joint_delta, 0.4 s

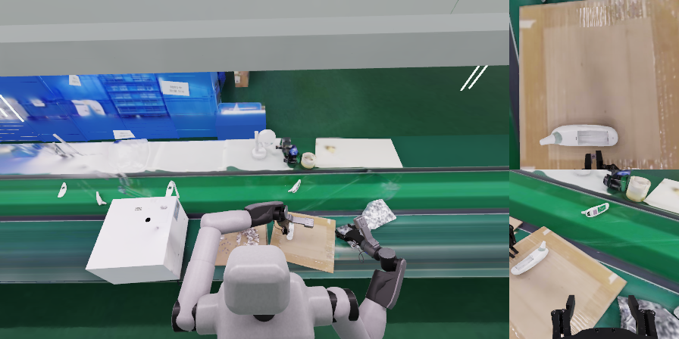R joints -23 25 49 -111 1 34 68, 365 -433 173, 77 29 -57, 38 -93 3, 70. L joints -86 -9 117 -62 -52 37 -35, 427 -172 63, 9 -27 -96, -96 25 -16, 6. Camera -108 16 1240, 64 -2 -77, -5 -100 -2

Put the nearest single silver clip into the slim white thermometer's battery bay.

L513502487504513504494497
